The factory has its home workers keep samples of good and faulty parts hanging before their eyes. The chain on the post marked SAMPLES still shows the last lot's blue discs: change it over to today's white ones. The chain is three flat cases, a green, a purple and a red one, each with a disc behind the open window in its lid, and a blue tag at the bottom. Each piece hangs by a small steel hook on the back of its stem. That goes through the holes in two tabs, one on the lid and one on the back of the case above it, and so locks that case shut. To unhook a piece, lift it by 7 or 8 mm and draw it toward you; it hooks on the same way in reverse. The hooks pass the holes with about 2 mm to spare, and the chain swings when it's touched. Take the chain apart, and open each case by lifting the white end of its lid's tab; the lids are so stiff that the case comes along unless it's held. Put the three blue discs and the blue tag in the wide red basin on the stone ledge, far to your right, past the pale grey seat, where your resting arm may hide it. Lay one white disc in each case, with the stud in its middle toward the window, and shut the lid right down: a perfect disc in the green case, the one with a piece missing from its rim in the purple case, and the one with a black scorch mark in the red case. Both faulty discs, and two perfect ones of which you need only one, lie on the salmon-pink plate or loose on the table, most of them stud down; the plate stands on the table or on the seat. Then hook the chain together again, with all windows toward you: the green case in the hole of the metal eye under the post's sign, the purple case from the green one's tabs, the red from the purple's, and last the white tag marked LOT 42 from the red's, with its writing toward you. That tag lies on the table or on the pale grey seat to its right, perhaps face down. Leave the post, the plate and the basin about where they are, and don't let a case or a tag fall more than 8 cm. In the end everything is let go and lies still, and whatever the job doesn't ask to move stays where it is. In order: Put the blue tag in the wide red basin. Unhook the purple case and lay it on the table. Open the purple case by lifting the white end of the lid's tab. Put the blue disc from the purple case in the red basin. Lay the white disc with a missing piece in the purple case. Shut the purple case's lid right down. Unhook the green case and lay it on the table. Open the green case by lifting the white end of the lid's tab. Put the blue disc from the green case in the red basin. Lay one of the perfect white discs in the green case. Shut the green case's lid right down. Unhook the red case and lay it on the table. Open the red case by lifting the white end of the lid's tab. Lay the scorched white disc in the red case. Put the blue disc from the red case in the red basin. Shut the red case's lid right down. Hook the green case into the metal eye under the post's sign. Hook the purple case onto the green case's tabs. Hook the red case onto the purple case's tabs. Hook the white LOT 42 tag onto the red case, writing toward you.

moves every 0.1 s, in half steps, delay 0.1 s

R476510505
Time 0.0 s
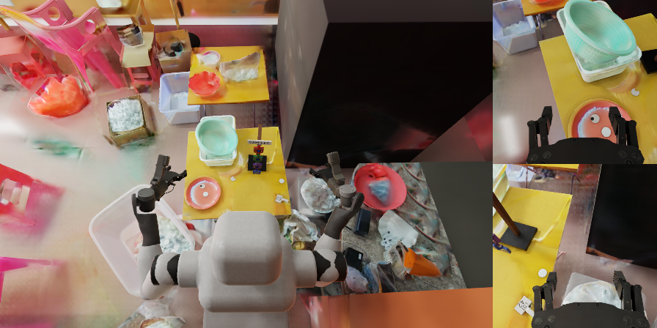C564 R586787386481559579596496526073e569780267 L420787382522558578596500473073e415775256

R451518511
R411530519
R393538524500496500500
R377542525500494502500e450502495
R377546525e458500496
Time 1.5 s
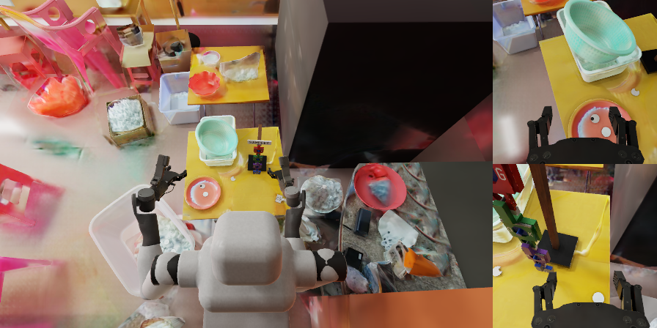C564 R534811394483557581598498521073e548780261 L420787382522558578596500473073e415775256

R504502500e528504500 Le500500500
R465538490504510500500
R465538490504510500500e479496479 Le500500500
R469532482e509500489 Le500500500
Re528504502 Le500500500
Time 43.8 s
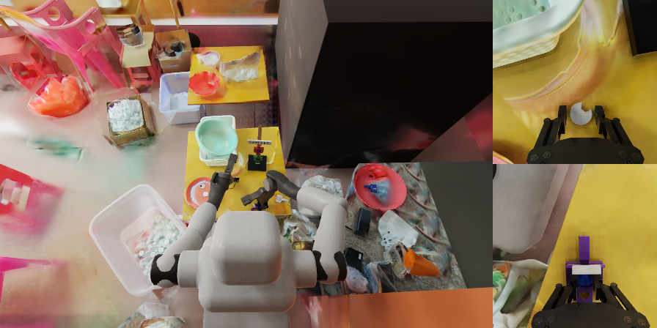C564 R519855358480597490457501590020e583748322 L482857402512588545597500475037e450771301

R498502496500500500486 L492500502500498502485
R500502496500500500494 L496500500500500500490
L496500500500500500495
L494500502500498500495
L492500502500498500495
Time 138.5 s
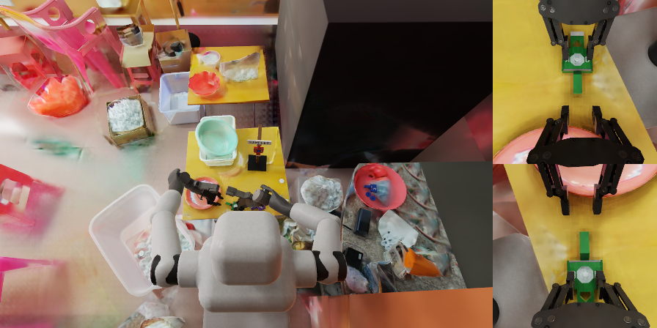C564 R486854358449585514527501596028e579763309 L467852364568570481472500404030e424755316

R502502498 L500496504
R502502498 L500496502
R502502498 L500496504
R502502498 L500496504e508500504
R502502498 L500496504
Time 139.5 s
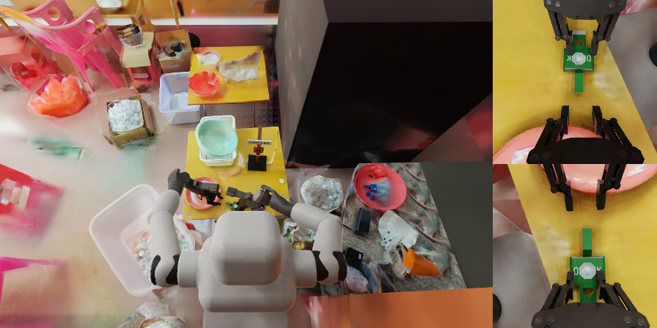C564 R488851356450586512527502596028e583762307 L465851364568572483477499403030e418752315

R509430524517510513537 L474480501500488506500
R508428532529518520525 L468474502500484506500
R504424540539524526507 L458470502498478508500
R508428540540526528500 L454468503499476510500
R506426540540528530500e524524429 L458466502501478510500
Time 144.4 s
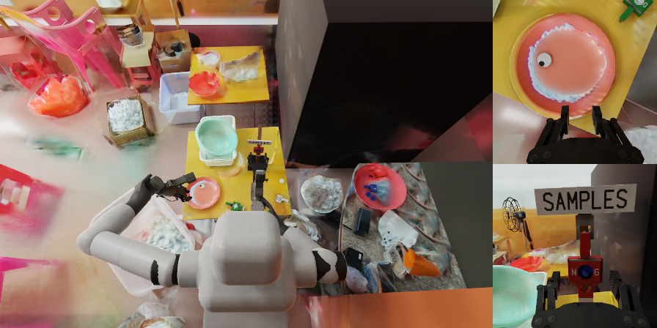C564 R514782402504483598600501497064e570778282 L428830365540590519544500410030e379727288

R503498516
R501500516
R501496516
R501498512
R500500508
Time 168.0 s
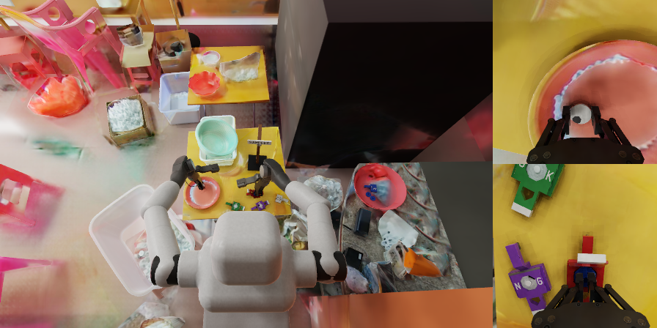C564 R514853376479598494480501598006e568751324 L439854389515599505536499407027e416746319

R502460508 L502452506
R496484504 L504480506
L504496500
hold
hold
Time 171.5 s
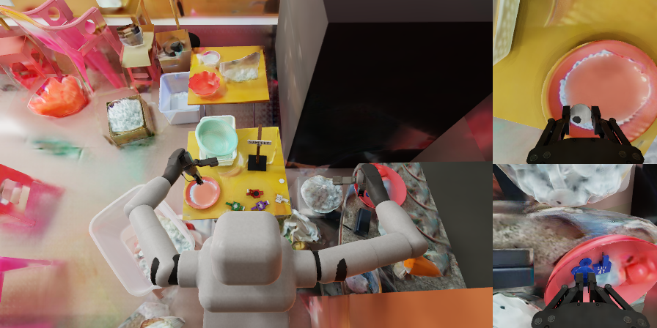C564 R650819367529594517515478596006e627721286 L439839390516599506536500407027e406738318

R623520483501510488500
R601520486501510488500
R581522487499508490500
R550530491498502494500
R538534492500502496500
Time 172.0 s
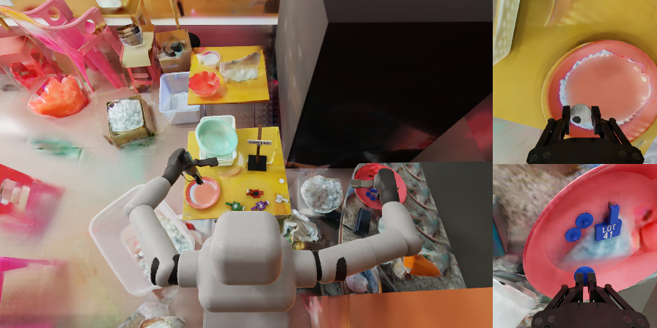C564 R673824365538591516519475595006e625725290 L439839390516599506536500407027e406738318

R524552495e481540519
R520566495e473550528
R510556495
R510536495
R506516498
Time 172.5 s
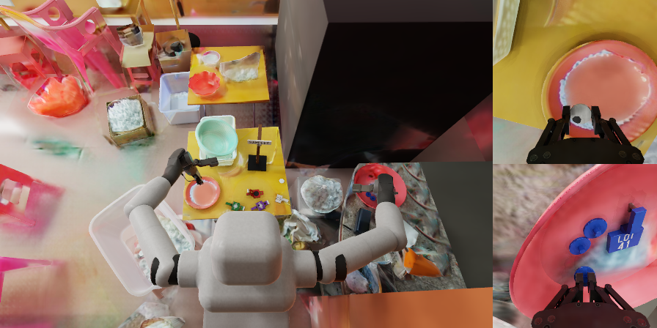C564 R677835365539591516519475595006e621732294 L439839390516599506536500407027e406738318

R502508498
hold
hold
hold
hold
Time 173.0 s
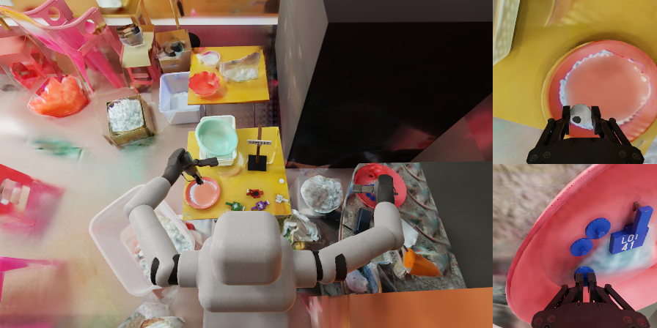C564 R678836364539591516519475595006e620733295 L439839390516599506536500407027e406738318

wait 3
R498500500500500500514 L515496487492494492500
R498500500500500500511 L529490476483486485500
R494478500500500500507 L546484469475478477500
R490454499 L556480463468474472500
R482432503 L562478460466472468500
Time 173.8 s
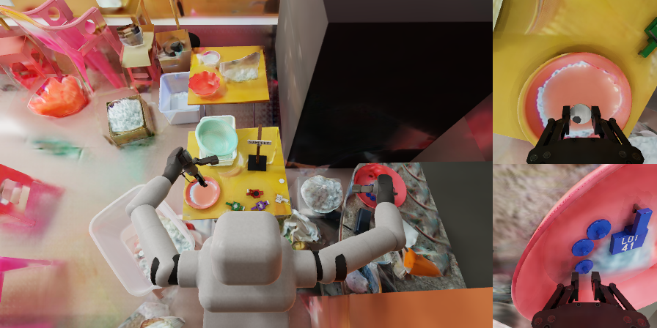C564 R677834364539591515519476595017e621731294 L447837383529596493545480413027e408739318

R472426504 L558478461466470468500
R454440505499496512500 L558476461466472470500
R442458503497494522500 L558474463464472470500
R416472503496492534500 L560470467464472468500
R394480498494492544500 L558468469466474468500
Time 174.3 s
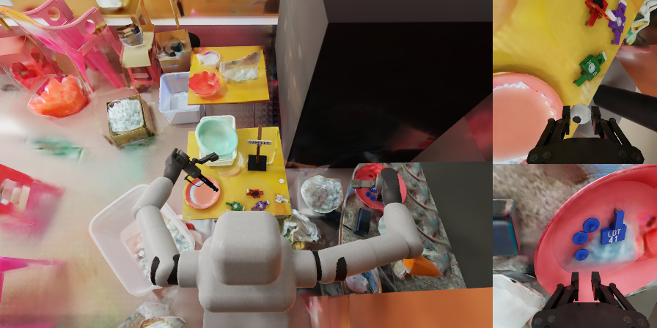C564 R666821363528595514520481596017e626723286 L463830373559577476552441439027e412743318

R384482496495490548500 L556466471466474468500
R382480495495490548500 L556464471464474466500
R380478495495490550500 L555464475464474466500
R380476495495490550500 L553464477466474466500e495516484
R381476493497494548500 L547462479466474466500
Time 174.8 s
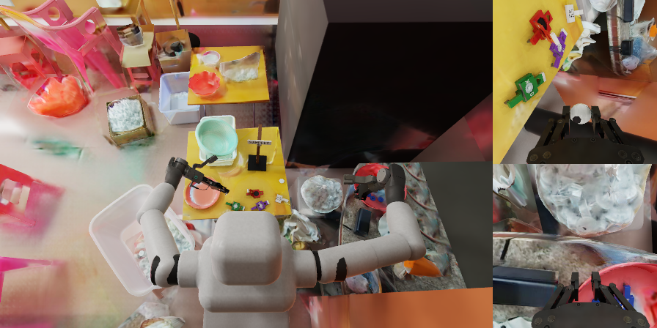C564 R633816362481598509516495598017e627722285 L479819366586545474538411475027e414749315

R379476493497496548500 L541466478466476468500
R379478489497494548500e494522502 L543462482468476466500
R377478491497494548500 L543460484468476466500
R377482489497496548500 L535468486472480471500
R377486491499496550500 L531476486479484475500e491516474
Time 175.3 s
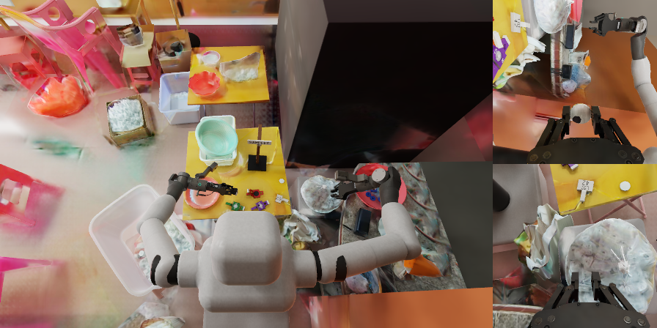C564 R598809360435576505512504599017e625727286 L492808361599507488509401511027e412757308

R377496487499498550500 L535482488489490487500e491506486
R377504487499502548500 L539498482496500498500
R377508487499504546500 L535492488
R375508487499504546500 L532494492
R375504487501506548500 L518496495
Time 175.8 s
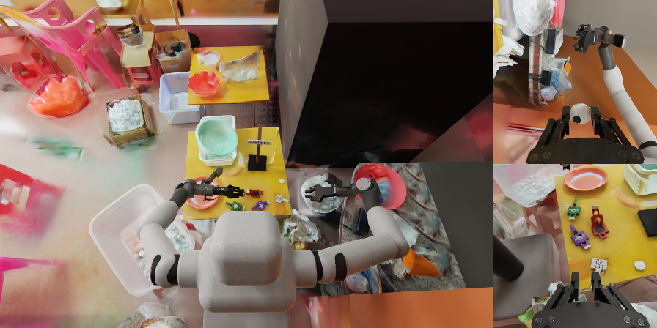C564 R565808358409540507511509599017e620738288 L500806359600500492502402517027e412759304

R375504489501508546500 L506496498
R377502489498512544500 Le491484513
R375496489500514544500 Le491482515
R379492487500516540500
R381488487500514540500
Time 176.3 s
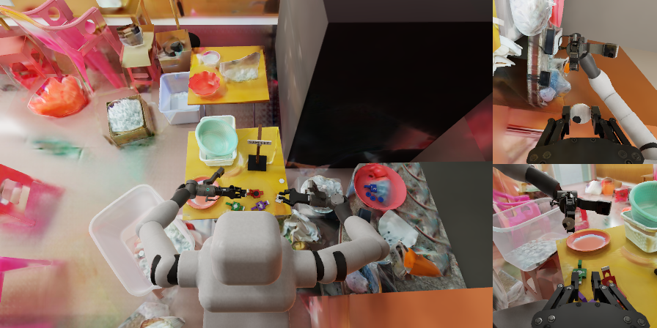C564 R536808357402504518518513598017e612752288 L501806359600500492501402517027e411758306

R401488487500512534500
R419494492500510528500 L500496502
R442498499501506516500 Le495486510
R448500503500504508500 Le493484512
R462500506 L498502498
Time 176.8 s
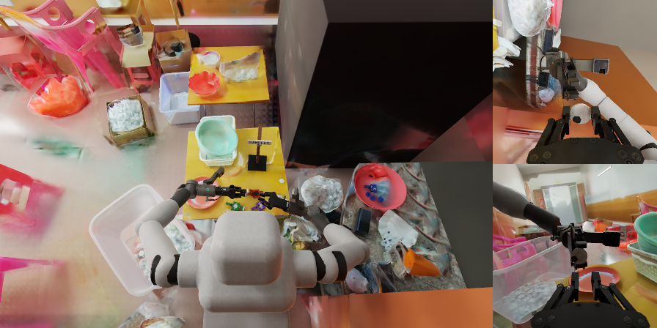C564 R513805356406480527524517596017e601764287 L501805359600500492501401517027e411757307

R466502502
R484502501
R494498500
hold
hold
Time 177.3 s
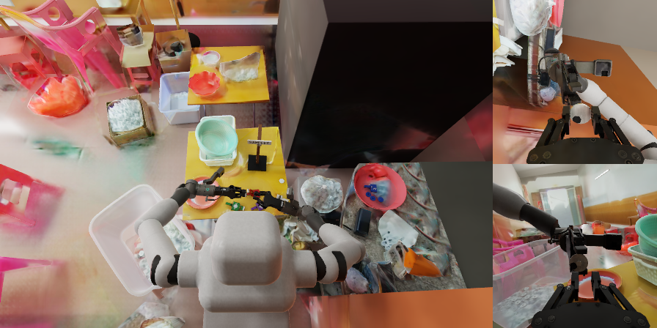C564 R509806356406479528524517595017e598765288 L501805359600500492501401517027e411756307

hold
R496498498
R492494498
R490492499
R494494498
R494494498
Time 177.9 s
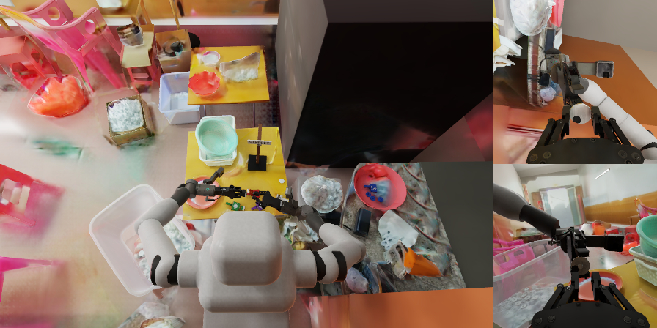C564 R507805356406479527524517596017e599765288 L501805359600500492501401517027e411756307

R492494498
R488492497
R492494498
R492496498
R490498501
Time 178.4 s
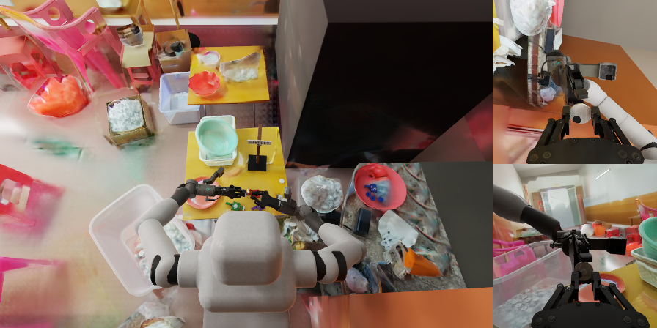C564 R505803356406479527524517596017e599765288 L501805359600500492501401517027e411756307

R488496501
R486496501
R486498501
R484498501
R488500503
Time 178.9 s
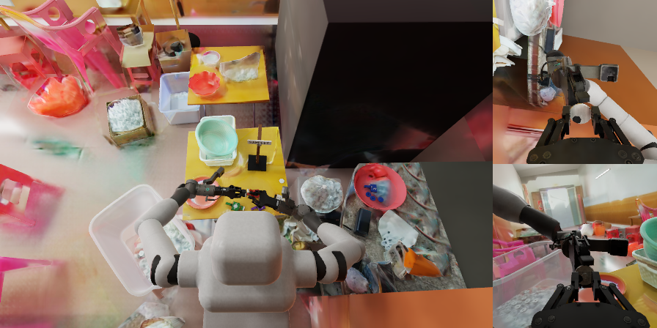C564 R502803356406480527524517596017e598765288 L501805359600500492501401517027e411756307

R492500500
R496500500
R496500500
R494500500
R494500500
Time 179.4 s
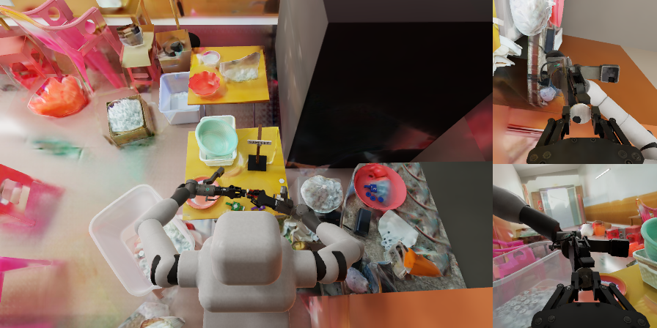C564 R501803356406479527524517596017e597765288 L501805359600500492501401517027e411756307

R494500500
R494502502
R494500502
R496500500
R494500500
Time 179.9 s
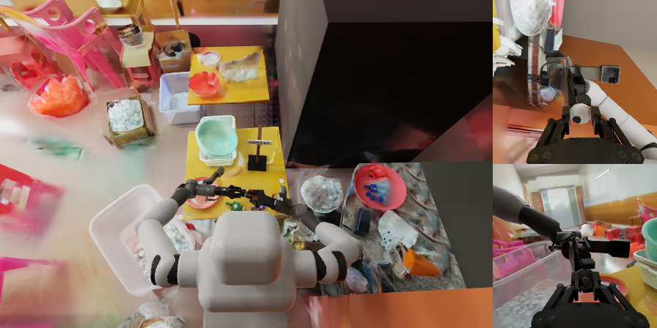C564 R500803357406479527524517596017e597766289 L501805359600500492501401517027e411756307

R494500500
R500500500
hold
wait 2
R498500500500500500494
R496500500500500500494
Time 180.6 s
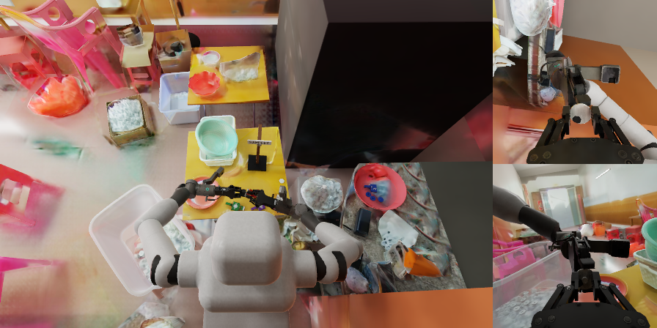C564 R500803357406479527524517596016e597766289 L501805359600500492501401517027e411756307

R494500500
R494500500
R494500498500500500495
R496500498500500500495
hold
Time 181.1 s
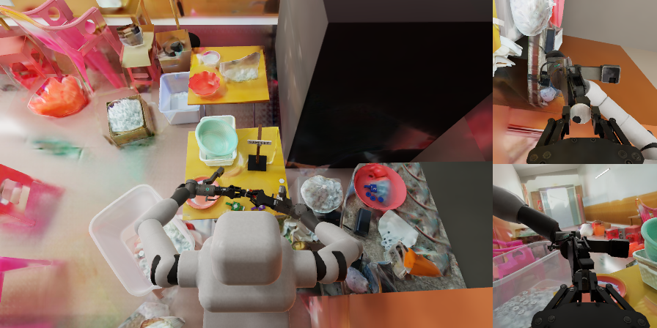C564 R500803357406480527524517596006e596766289 L501806359600500492501401517027e411756307

hold
hold
hold
R498500500500500500506
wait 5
L500500498500500500514
L500500498500500500510
L500502500500500500505
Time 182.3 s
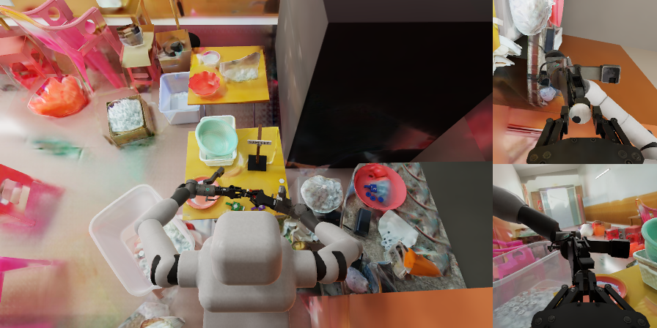C564 R500803357406480527524517596006e596766289 L501805359600500492501401517034e411756307

L496504502
L496506502
L494506502
R516500497 L478506507
R532498492 L463508510
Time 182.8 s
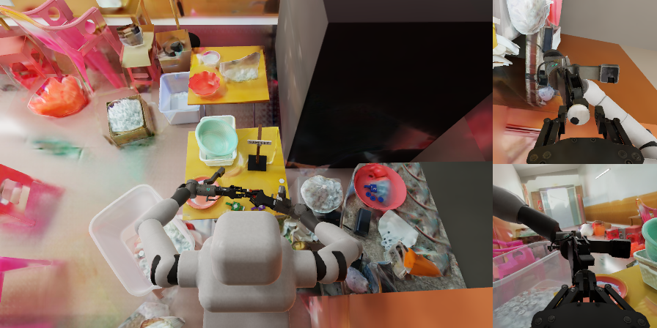C564 R500803357406480527524517596006e597765289 L501805358600498491500401517037e411755308

R534502496500500498500 L461514514504500508500
R524504501500498496500 L467518512509500512500
R517512509499488486500 L473526514523506519500
R517520515501480476500 L475538513536514528500
R517526525502474466500 L477538517542516532500
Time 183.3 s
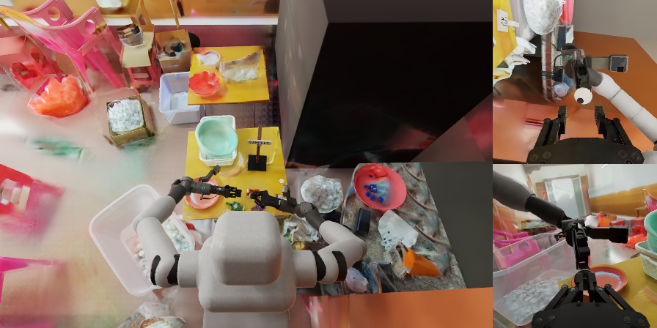C564 R506806356402489519517516597006e599762292 L494810360598513486514401502037e409752310

R518536529502468458500 L479538517544516532500
R518534535502466456500 L477540515544518532500
R516534535502466456500 L479540515544518532500
R516536533502466456500 L479540515542516532500
R516536535502466456500 L477540515542516532500
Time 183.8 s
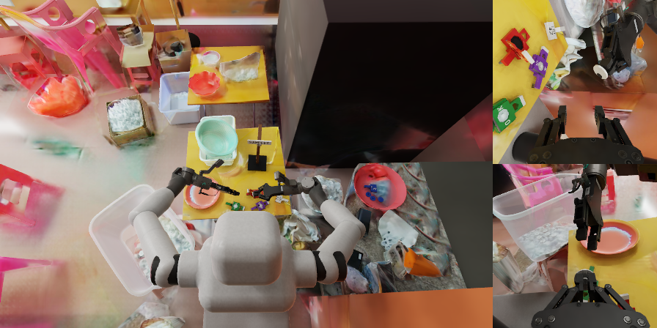C564 R510817362405529487491515599006e596754308 L490821363587547483537416460037e407746313

R516534535507476454500 L477540515546518528500
R516534537513486451500 L479540515547520523500
R516534529517490449500 L477542513549520517500
R510530528519492449500 L477542513549522511500
R509528526519492451500 L475546511549522509500
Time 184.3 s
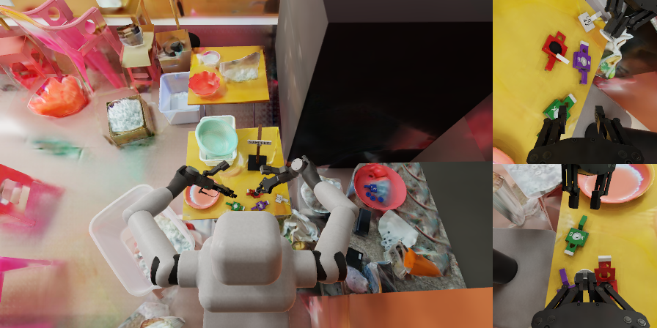C564 R514828370431570481484511598006e589745320 L485832367573568494539451422037e404743312

R513530525519492451500 L475550511549522509500
R509530524519490451500 L474548509547520511500
R507530524519490451500 L476546509545520512500
R503524518516494459500 L480536507535516508500e495516482
R501520512512494467500 L482530505526512505500e497518484
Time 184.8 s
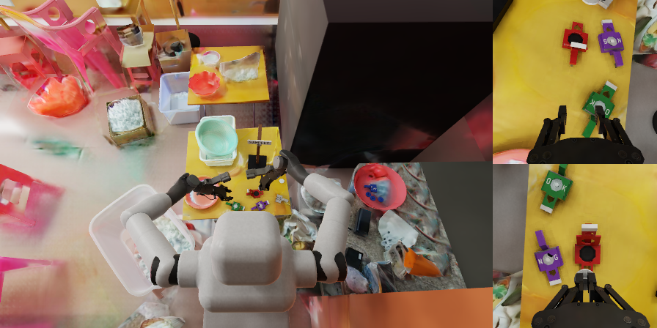C564 R518836377467594491482503598006e584739326 L481842370568573508525488404037e402744310

R500536506507496482500 L486518507518506503500
R496548506 L486512505510502503500
R504548500 L490506505
R500536498 L492504502
R498518498 L492504502
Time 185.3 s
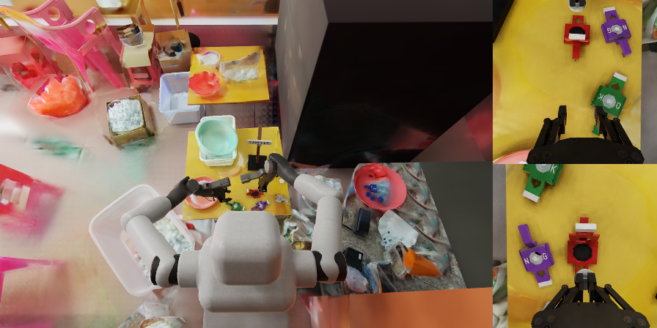C564 R518845378478597495480500598006e576741328 L480845371567573513520499402037e402746308

R500506498 L492504502
L492504502
L492504502
L494502502
L494500502
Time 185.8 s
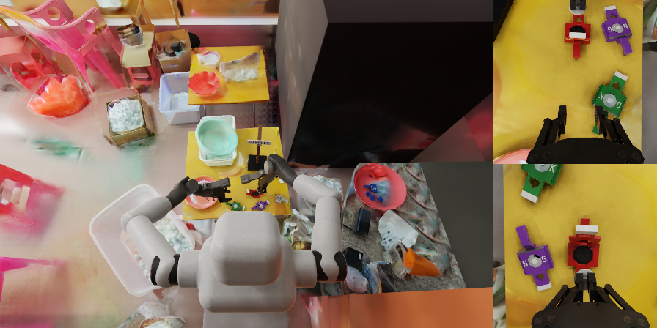C564 R518846378478597495480500598006e575742328 L479846371567573514520500402037e402746308

L496500502
hold
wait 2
R490514499500504500500
R482524497
R477526491498504502500
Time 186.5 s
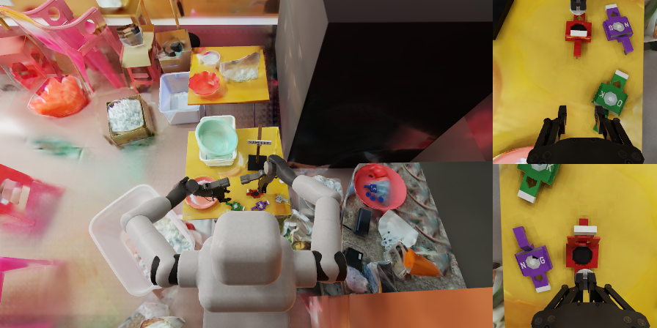C564 R517848378478598496481500598006e574743328 L479846371567573514520500402037e402746308

R488514497
R492512498500504500500
R488510501
R486512497500504502500
R490510499
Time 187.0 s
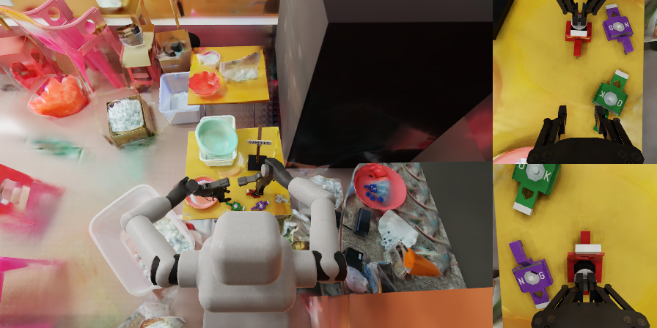C564 R514853377477597496484500599006e570746327 L479846371567573514520500402037e402746308

R494508498
R494508500
R496510500
R496510500
R496504500
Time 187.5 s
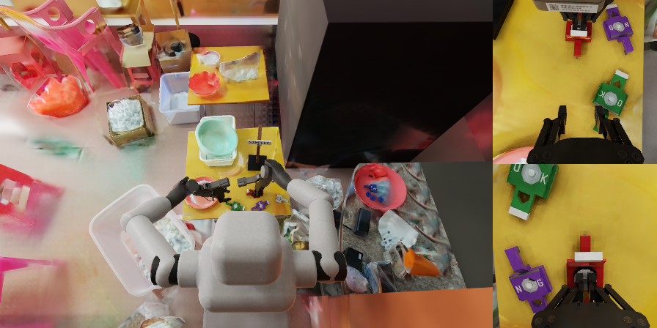C564 R513855377477597496485500599006e569747326 L479846371567573514520500402037e402746308

hold
hold
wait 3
R498502500
R498504500
R500504500
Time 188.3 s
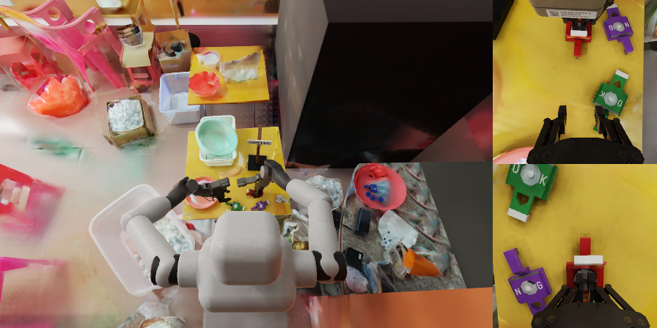C564 R513856377477597496485500599006e568748326 L479846371567573514520500402037e402746308

R500504500
R502506500
R500500500
R500500500
hold
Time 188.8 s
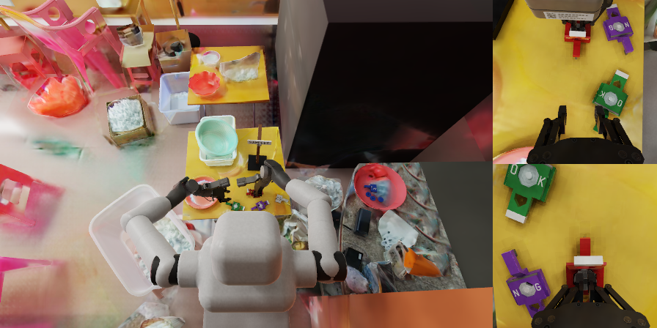C564 R513856377477597496485500599006e567748326 L479846371567573514520500402037e402746308

R500498500
hold
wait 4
R502498500
R502496500500500500514
R502496502500500500507
